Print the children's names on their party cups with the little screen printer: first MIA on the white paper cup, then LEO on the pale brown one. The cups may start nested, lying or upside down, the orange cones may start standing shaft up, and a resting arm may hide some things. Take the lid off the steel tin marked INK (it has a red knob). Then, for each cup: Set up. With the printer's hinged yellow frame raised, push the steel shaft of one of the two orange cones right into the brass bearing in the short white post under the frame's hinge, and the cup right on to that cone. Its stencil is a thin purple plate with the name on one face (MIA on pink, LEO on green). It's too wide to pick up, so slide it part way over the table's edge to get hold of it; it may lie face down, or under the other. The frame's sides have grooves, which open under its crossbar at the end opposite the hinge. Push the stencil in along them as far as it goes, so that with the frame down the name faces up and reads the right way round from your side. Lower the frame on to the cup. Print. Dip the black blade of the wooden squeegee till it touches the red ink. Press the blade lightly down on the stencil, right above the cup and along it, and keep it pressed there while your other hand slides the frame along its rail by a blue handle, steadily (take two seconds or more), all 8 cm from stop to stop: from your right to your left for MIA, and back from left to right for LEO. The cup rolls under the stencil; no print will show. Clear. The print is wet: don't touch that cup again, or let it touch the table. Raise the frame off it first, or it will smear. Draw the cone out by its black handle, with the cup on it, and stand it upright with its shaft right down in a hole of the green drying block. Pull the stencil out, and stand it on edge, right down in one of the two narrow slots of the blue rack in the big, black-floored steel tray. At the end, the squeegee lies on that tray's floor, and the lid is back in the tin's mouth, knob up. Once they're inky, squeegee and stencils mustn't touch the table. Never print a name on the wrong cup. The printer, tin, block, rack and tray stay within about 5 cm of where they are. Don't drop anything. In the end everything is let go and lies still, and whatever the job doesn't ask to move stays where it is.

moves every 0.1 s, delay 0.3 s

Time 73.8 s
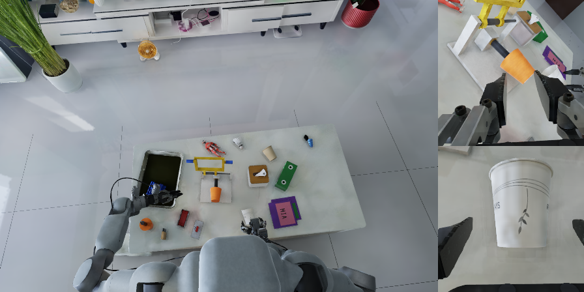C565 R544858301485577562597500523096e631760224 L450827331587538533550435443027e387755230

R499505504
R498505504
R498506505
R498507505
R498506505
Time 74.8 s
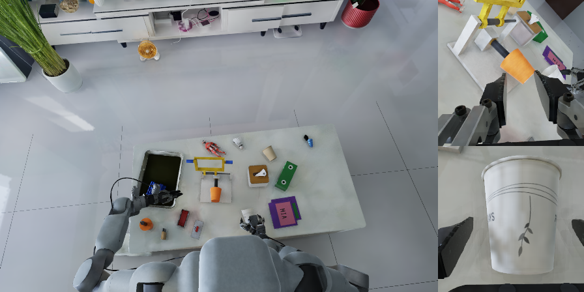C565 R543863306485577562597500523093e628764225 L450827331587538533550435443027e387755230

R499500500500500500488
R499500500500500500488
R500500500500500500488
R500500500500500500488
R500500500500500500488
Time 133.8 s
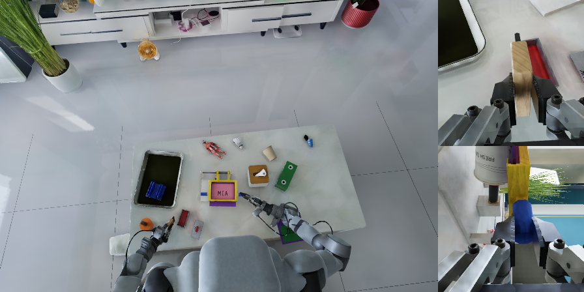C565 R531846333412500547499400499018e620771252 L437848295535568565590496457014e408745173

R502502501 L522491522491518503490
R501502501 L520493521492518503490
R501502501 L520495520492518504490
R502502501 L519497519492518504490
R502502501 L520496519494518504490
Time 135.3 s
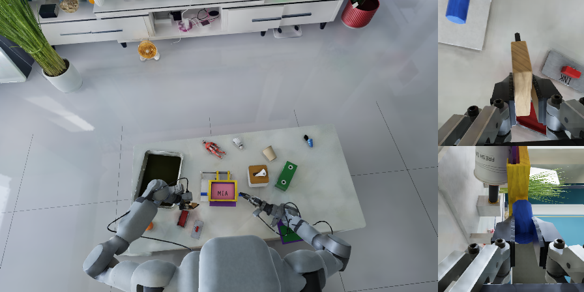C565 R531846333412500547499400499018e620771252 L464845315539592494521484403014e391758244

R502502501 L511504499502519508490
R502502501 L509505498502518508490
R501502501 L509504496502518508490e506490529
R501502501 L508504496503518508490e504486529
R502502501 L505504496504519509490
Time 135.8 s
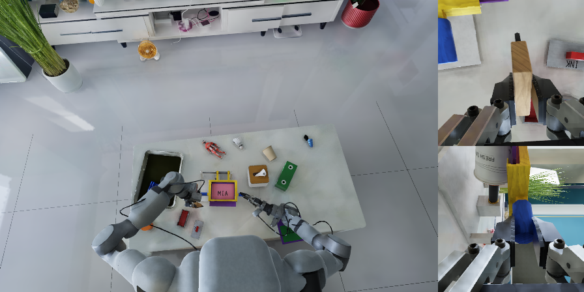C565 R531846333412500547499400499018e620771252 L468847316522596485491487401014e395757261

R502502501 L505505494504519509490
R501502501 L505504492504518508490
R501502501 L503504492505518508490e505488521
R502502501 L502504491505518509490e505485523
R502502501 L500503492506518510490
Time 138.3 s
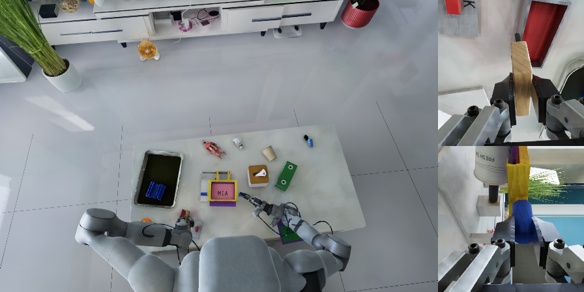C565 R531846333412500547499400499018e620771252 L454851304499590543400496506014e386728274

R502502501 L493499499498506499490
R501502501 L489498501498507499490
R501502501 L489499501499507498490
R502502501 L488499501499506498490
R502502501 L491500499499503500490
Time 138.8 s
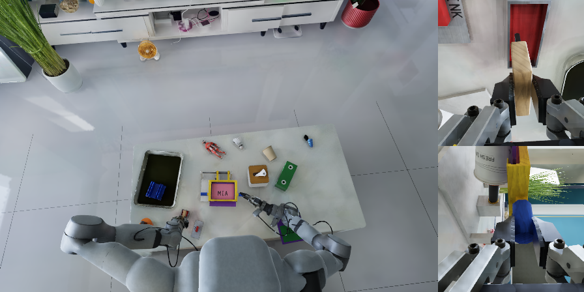C565 R531846333412500547499400499018e620771252 L450850303509591540402500521014e380720266

R501502501 L494500501
R501502501 L498500500
R502502501
R502502501
R501502501 L498501499
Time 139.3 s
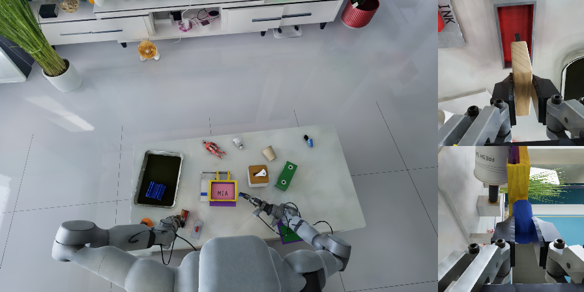C565 R531846333412500547499400499018e620771252 L447850304513591539404502526014e378716262

R501502501 L498501499
R502502501
R502502501
R501502501
R501502501
R502502501
R502502501
R501502501
R501502501 L500510500
R502502501 L500518500
R502502501 L502515498500501499490
R501502501 L502512499
R501502501 L502512499
R502502501 L502509499
R502502501 L502508499
R501502501 L502508500
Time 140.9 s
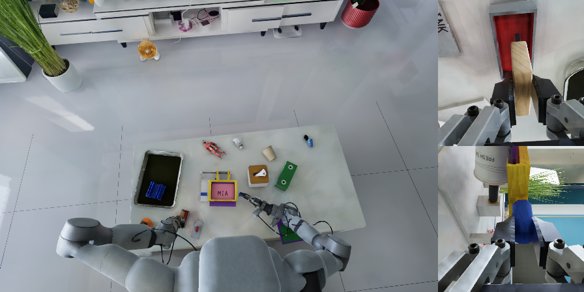C565 R531846333412500547499400499018e620771252 L447856304513591539404502527014e380719265

R501502501 L503508499
R502502501 L503508500
R502502501 L503508500
R501502501 L502508500
R501502501 L502507499
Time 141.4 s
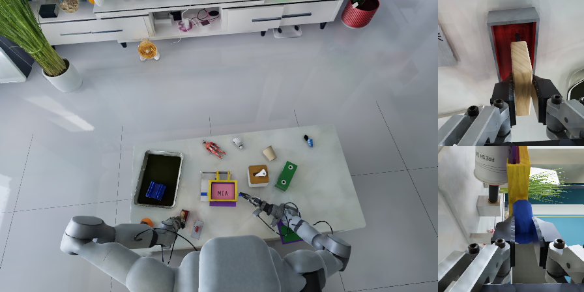C565 R531846333412500547499400499018e620771252 L447860304513591539404502527014e381722267

R502502501 L500500500
R502502501 L500500500500500500490
R501502501 L500496499
R501502501 L501496499
R502502501 L502497500
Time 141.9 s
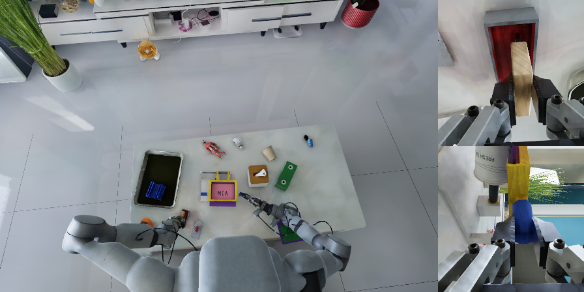C565 R531846333412500547499400499018e620771252 L446860305513591540404502527014e381722267

R502502501
R501502501
R501502501 L502501499
R502502501 L502502499
R502502501 L502503499
R501502501 L502503498
R501502501 L502503498
R502502501 L503503499
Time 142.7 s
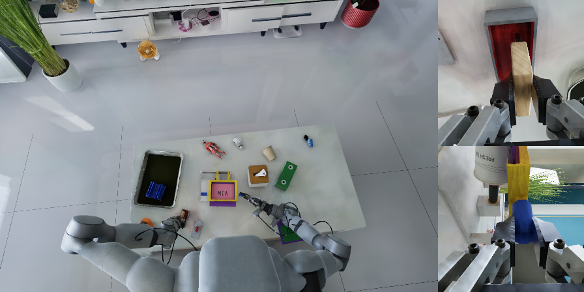C565 R531846333412500547499400499018e620771252 L447860305513591540404502527014e381722267

R502502501 L502502500
R501502501 L502501500
R501502501
R502502501
R502502501
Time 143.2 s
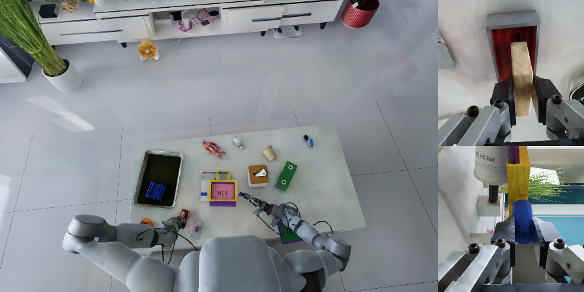C565 R531846333412500547499400499018e620771252 L447861304513591540404502527014e381722268

R501502501
R501502501
R502502501
R502502501
R501502501
R501502501
R502502501
R502502501
R501502501 L501487499
R501502501 L501474498
R502502501 L505465503
R502502501 L509465506501499500490
R501502501 L519472513502498501490
R501502501 L526479518502498502490
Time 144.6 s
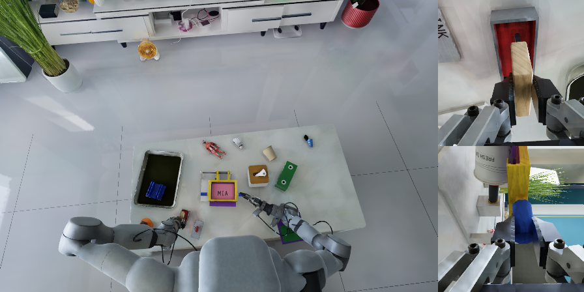C565 R531846333412500547499400499018e620771252 L447855303512591539404502527014e380720266

R502502501 L531482521502498501490
R502502501 L529482520502498501490e513512522
R501502501 L528482519502498502490e514512521
R501502501 L529482518502498502490
R502502501 L530482519502498501490
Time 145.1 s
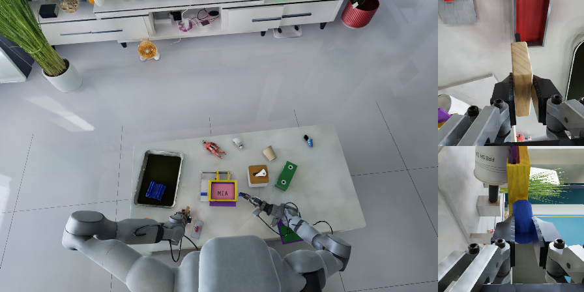C565 R531846333412500547499400499018e620771252 L458843311507591541403497522014e384720273

R502502501 L529483519502498501490
R501502501 L528484520502498501490
R501502501 L528485522503497502490
R502502501 L527486523503497503490
R501502501 L529489522502497502490
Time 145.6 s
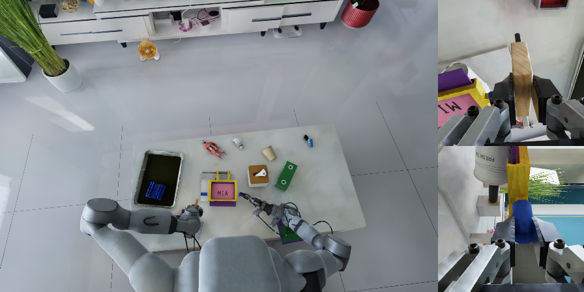C565 R531846333412500547499400499018e620771252 L470837317502590543402494518014e392724284

R501502501 L528492523501496502490
R501502501 L528494524501496503490
R502502501 L526496523501496504490
R502502501 L521497520501496503490e537494526
R501502501 L517498516501497503490e532488524
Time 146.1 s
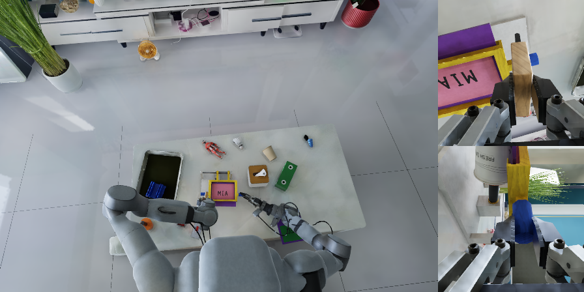C565 R531846333412500547499400499018e620771252 L483832326495590544401488512014e407729297

R501502501 L508497514502499502490
R502502501 L506498510501498502490
R502502501 L506499508500497503490e521487514
R501502501 L509497508500498502490e525483516
R501502501 L506496511502499502490
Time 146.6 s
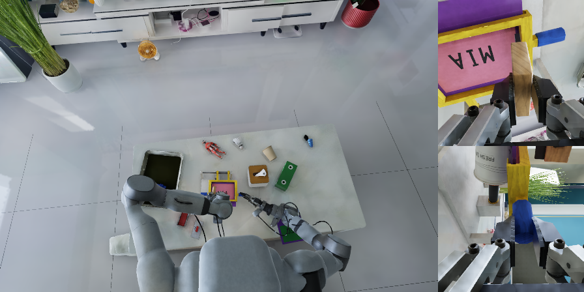C565 R531846333412500547499400499018e620771252 L492832333488589544402483506014e423727308

R501502501 L503497509501498502490
R501502501 L505499506500498502490e518489509
R502502501 L506498507e519487510
R502502501 L504497509502500502490
R501502501 L500498506
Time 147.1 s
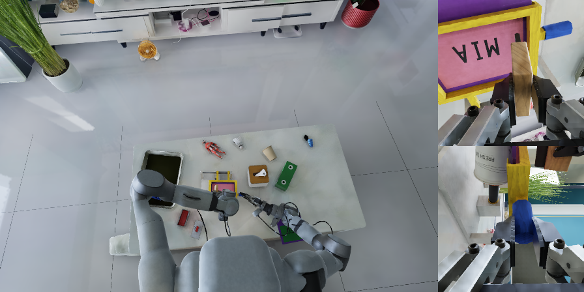C565 R531846333412500547499400499018e620771252 L496832335483589542402480503014e431724312

R501502501 L500499503
R501502501 L498499502
R502502501 L498499502
R502502501 L498499501
R501502501 L499499501
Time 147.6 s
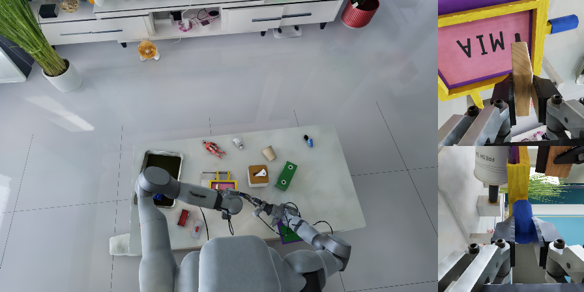C565 R531846333412500547499400499018e620771252 L497831336482588543402479502014e436722314

R501502501 L499498501
R502502501 L499498501
R502502501 L499499502
R501502501 L499499502
R501502501 L499499502
R502502501 L499499501
R501502501 L499498501
R501502501 L499507503
R502502501 L499513503
R501502501 L498513502
R501502501 L499511501
R502502501 L499510502e506497502
R502502501 L499507501e506495503
R501502501 L498504503
R501502501 L499504503
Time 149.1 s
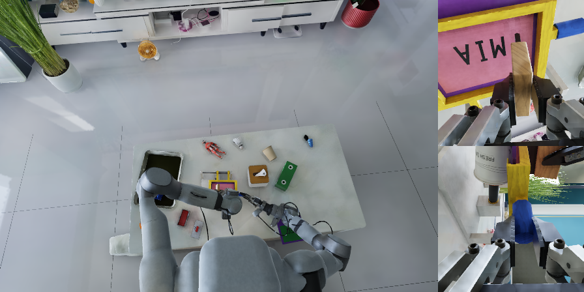C565 R531846333412500547499400499018e620771252 L497836337482588543402479502014e437724314

R502502501 L500505501
R502502501 L500506500
R501502501 L500506501
R501502501 L499506501
R501502501 L500503501
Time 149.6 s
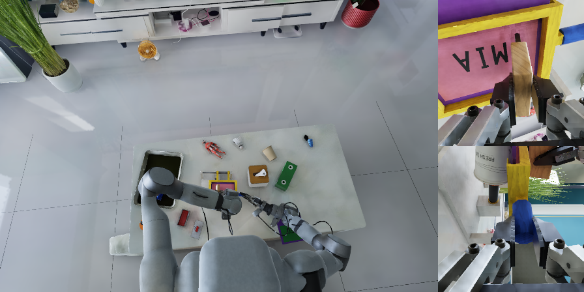C565 R531846333412500547499400499018e620771252 L497839337482588543402479502014e439724314

R501502501
R502502501
R501502501
R501502501
R501502501
R502502501
R502502501
R501502501
R501502501
R501502501
R501502501
R501502501
R498502501
R495502501
R492501501
R490501501
R488501500
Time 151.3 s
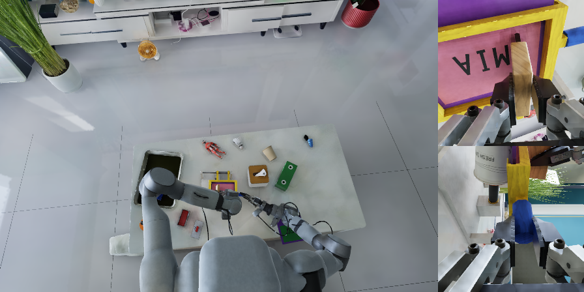C565 R531846333412500547499400499018e620771252 L497840338482588544402478502014e439725314

R487501499 L500502499
R488501499 L501502499
R487501499 L501501499
R485501499 L501501498
R487501499 L501501498
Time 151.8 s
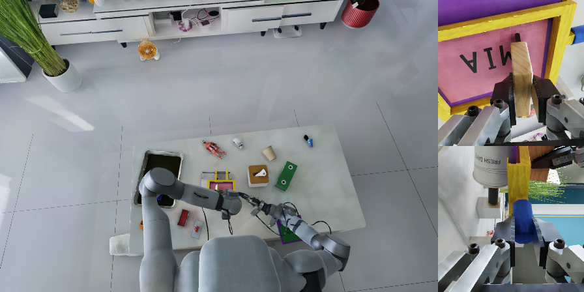C565 R529847334412500548499400498018e619772252 L497840338481588544402478502014e439725314

R487501499 L501502498
R487501499 L501502498
R487501500 L501501498
R485501499 L501501498
R486501499 L501502498
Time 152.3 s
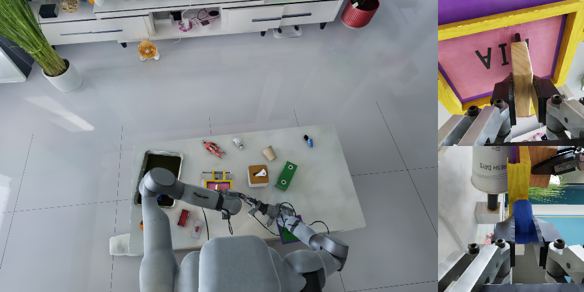C565 R525846334412500548499400498018e618773252 L497840338481588544402478502014e439725314

R487501499 L501502498
R486501499 L501501498
R487501499500499500490 L501501497
R486501500 L501502497
R488501500 L501502498
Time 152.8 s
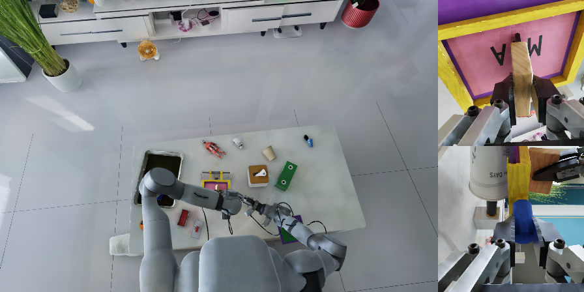C565 R520846334412500548499400498018e617774253 L497840338481588544402478502014e439725314

R488501499 L501501498
R486501499 L502502497
R487501499 L501502497
R486501499 L501501498
R486500500 L502502497
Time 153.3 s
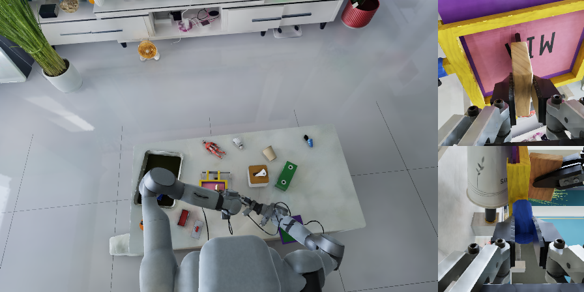C565 R517846334412500547499400498018e615775253 L497840338481588544402478502014e439725314

R487500500 L502501497
R487500500 L502501498
R488500500 L502501498
R490500500 L502501498
R489500500 L502502498
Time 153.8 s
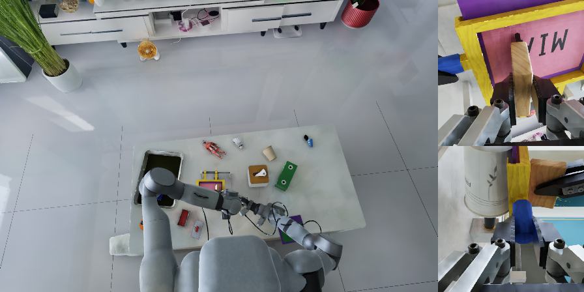C565 R513846334412500547499400498018e614776253 L496840338481588544402478502014e439725314

R489500500 L501501498
R489500500 L501501498
R490500499 L501501497
R492500498 L501501497
R492500498 L501501497
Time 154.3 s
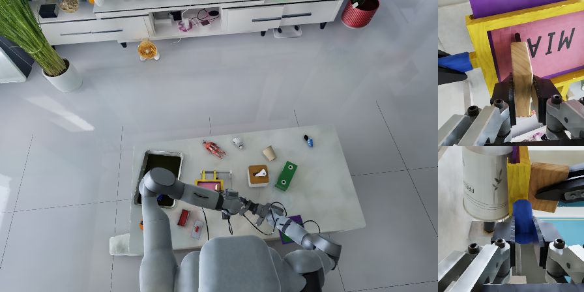C565 R511846334412500547499400498018e613777253 L497840338481588544402478502014e439724314

R492500498 L501501497
R492500498 L501501497
R492500498 L501501497
R492500498 L501501497
R492500498 L501501497
R492500498 L501501497
R492500498 L501501497
R492500498 L501501497
R492500498 L501501497
R492500498 L501501497
R495500498 L501488497
R497500498 L501474497
R497500497 L493467506500501501490
R497500497 L486470511501502503490
R497500498 L475483515502503507490
R497500498 L470492517502504508490e498479502
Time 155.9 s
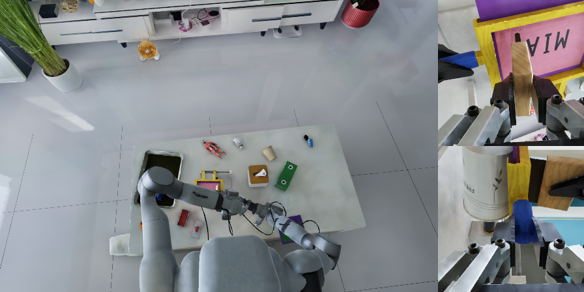C565 R510846334412500548499400498018e613777253 L497835337482589543402478503014e438721315

R497500498 L464498519503504509490e498481501
R497500497 L463497521503504510490
R497500497 L464499520502505510490
R497500498 L465499521503504509490
R497500498 L464500520503504509490
